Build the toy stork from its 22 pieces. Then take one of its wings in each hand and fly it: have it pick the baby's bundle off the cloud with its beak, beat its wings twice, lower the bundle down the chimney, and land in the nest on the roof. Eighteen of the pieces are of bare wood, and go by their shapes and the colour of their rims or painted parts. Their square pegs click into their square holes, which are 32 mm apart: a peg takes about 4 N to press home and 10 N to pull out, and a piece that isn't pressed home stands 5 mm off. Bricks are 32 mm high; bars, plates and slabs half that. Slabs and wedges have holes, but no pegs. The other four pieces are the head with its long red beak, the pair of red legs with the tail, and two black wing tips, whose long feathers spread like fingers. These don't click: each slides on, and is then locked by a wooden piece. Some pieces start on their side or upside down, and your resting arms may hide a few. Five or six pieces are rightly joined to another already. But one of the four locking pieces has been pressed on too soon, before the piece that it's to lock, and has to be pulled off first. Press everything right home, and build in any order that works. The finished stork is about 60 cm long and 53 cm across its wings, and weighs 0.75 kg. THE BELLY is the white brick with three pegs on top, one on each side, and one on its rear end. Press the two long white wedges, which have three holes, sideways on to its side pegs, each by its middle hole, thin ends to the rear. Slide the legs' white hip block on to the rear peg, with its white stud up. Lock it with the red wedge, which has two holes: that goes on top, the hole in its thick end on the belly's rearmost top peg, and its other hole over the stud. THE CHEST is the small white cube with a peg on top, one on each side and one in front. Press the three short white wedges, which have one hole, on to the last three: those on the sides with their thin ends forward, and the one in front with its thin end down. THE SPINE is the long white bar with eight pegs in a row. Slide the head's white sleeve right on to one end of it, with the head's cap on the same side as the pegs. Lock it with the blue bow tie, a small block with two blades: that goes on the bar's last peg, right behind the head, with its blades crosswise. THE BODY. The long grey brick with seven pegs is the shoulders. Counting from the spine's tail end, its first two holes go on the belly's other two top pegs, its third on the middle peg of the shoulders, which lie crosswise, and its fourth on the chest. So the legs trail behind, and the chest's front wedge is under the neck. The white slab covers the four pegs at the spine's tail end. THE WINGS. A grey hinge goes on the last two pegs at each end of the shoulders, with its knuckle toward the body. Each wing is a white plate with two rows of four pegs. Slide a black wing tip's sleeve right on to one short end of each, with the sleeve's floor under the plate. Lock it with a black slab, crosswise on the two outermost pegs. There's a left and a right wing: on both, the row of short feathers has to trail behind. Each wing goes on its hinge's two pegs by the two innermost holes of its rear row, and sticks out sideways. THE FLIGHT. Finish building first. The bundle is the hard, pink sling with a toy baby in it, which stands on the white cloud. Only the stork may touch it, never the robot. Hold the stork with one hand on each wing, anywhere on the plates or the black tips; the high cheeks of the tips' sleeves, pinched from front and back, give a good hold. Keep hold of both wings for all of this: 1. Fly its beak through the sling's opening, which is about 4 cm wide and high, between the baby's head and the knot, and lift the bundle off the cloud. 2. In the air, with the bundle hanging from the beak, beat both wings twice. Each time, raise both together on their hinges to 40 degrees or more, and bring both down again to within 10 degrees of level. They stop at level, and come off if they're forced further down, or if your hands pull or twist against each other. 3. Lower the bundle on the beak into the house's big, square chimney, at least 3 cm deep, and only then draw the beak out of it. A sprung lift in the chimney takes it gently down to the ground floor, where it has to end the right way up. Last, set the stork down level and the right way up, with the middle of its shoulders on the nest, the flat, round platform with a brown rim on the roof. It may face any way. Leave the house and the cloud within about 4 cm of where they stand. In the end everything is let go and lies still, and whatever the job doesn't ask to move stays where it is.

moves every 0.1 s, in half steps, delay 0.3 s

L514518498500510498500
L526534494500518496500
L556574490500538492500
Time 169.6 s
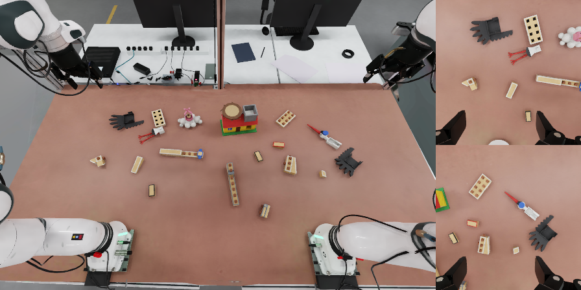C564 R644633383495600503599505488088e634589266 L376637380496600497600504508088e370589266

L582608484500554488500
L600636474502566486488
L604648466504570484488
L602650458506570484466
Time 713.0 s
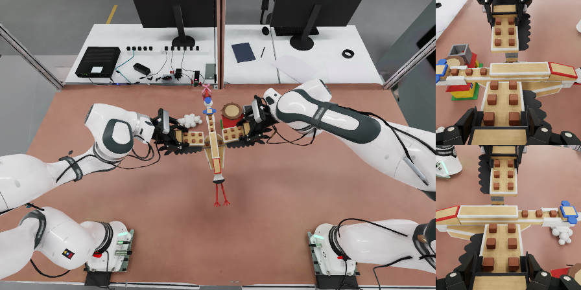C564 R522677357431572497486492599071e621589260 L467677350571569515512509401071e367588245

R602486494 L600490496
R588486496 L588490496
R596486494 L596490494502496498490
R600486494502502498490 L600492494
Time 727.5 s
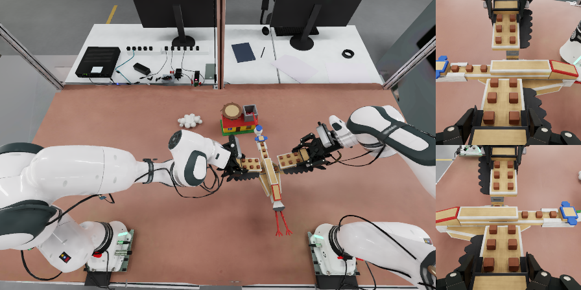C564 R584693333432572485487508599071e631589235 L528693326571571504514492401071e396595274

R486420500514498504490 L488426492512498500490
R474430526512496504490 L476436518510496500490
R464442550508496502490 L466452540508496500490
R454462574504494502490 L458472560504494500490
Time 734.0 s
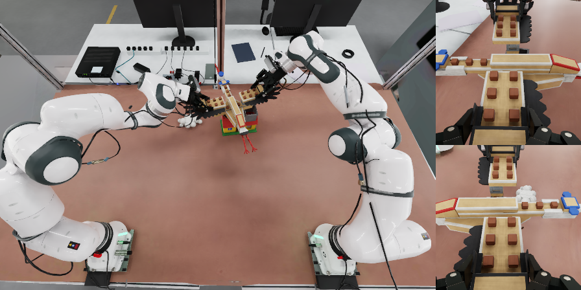C564 R546695428434572478470502595071e619637326 L488696409571566522531498405071e388607302

R484496504498500528490 L496510508510500486490
R484498502498498526490 L494516506508500490490
R484498502498498522490 L494518506508500492490
R484498502498498520490 L494518506506500496490
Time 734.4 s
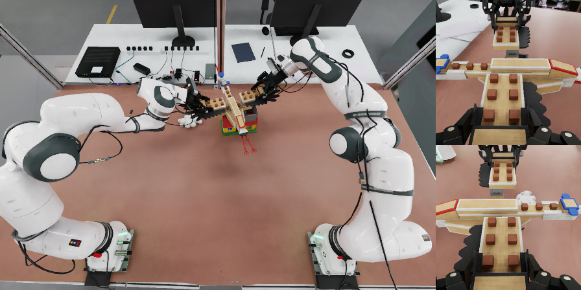C564 R547697428429567476470502595071e621638327 L488696409576560524531498405071e386607304

R482498502498498520490 L494518506506500496490
R482498502498498518490 L494518506
R482498502498498518490 L494518506
R482498502498498518490 L494518506
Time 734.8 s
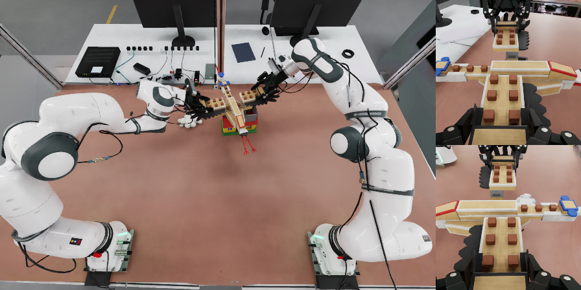C564 R547697428428565476470502595071e622639327 L488696409578558524531498405071e385608304

R482498502498498518490 L494518506
R482498502498498518490 L494518506
R482498502498498518490 L494518506
R482498502498498518490 L494518506
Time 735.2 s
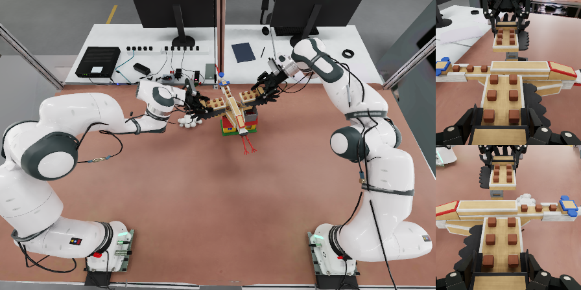C564 R547697428428565476470502595071e622639327 L488696409578557524531498405071e385608304

R482498502498498518490 L494518506
R482498502498498518490 L494518506
R482498502498498518490 L494518506
R482498502498498518518 L494518506504500498518
R482498502498498518518 L494518506504500498518
R482498502498498518518 L494518506504500498518
R482496502498498518512 L494516506504500498513
R468492496498496518500 L506508506
R460488488498496514500 L516502502
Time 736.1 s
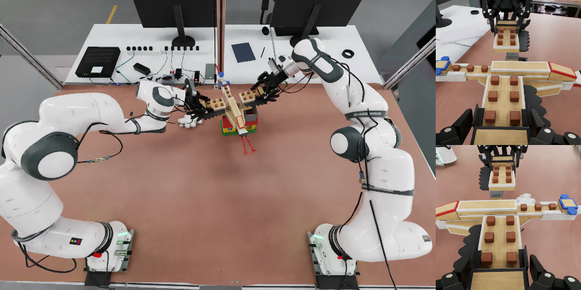C564 R548698429427565476471502596082e622639328 L487697409578558524531499405082e385608304

R462488486500496508500 L520500502
R476490488 L516500504
R490492494 L510498508
R500496498 L504498512
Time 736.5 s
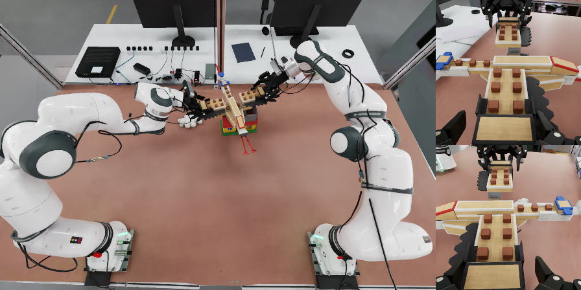C564 R547698429423559476471500596088e623642329 L485699409578557525531499405088e383608305

R504498498 L504496512
R520494500500502490500 L500484504
R534490500500502480500 L496472496496500502500
R546476504500502480500 L482458488
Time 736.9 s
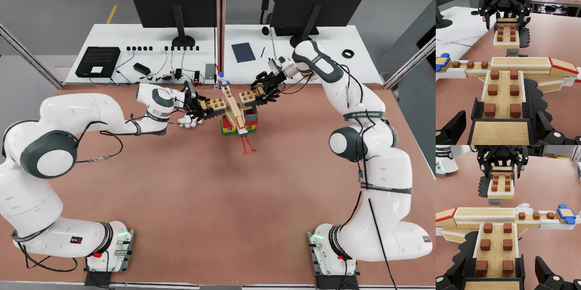C564 R544697429422558475469500595088e623642329 L487699409579557525530500405088e384608305

R552464504500502482500 L468448480
R556448508498502484500 L452432472496502504500
R560438510498502486500 L438422464494502504500
R564428512496502486500 L428416456492502506500
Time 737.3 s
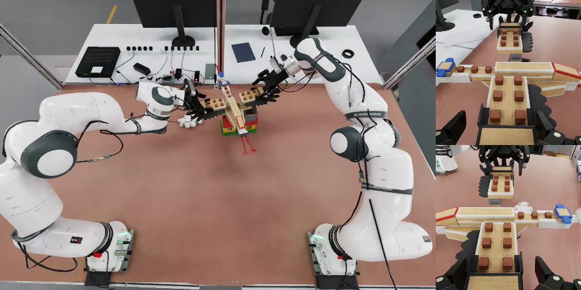C564 R547694429424560476470499595088e623641328 L487696411579555526531500405088e383608305

R566424516496502488500 L424414450492502508500
R556442518496502488500 L432432448492502510500
R544466520498504490500 L442450450492502510500
R528498520498504492500 L456478454492502510500
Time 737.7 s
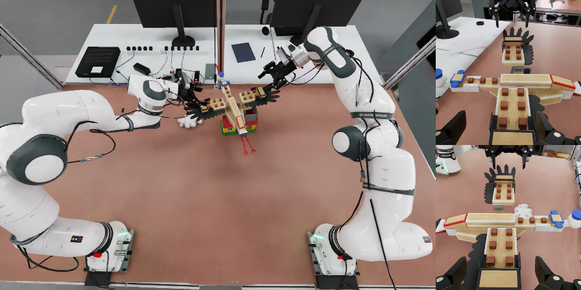C564 R553681430425562476469499595088e625641328 L482683412580553527532501405088e381603299

R518512516496504492500 L468498460490502508500
R514518510496502492500 L474510464490502508500
R514516508494502492500 L476512468490502508500
R514514506494502492500 L478510472492502508500
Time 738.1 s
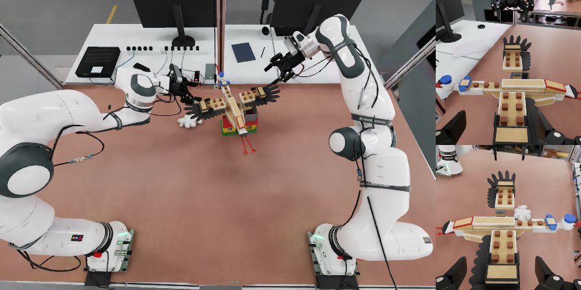C564 R558673431426563477469499595088e626647331 L477674409580554527532502405088e379598292

R514514506494502492500 L478508472492502508500
R512510504494500494500 L480504476492500506500
R508508504 L484500482494500504500
R504506502 L490498488
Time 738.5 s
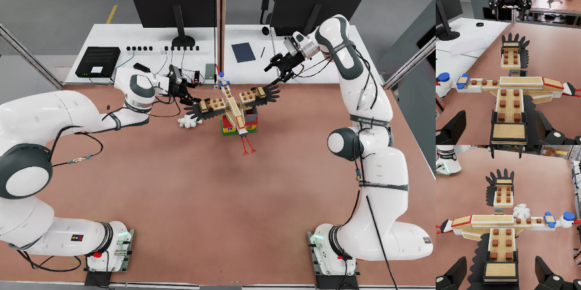C564 R558673432426563477470499595088e625649331 L476675408579555526531501405088e379598291

L498500494
hold
L504502504
L504502506
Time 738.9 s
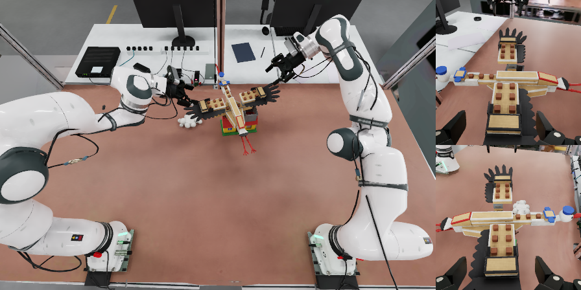C564 R560675432427565478472501596088e625650332 L474675405578558524531499405088e379596288

L504502506
L504500506
L504500506
L504502506
L504500506
L504500506
L504500506
L504500506
L504500506
L504498506
L504498504
L504498502
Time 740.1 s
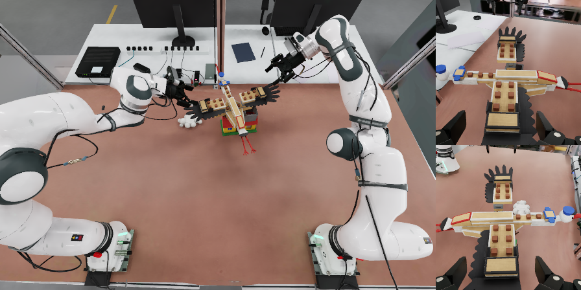C564 R560675432427565478472501596088e625651332 L473675404578558524531498405088e379596288

hold
hold
hold
hold
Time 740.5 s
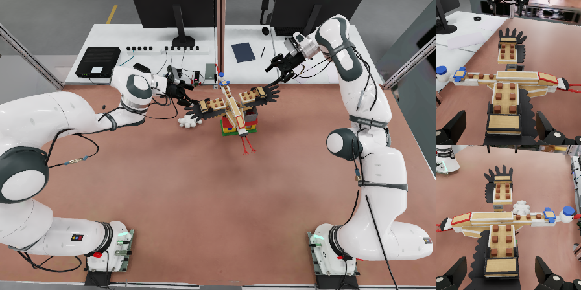C564 R560675432427565478472501596088e625651332 L474675405578557524531498405088e379596289

done
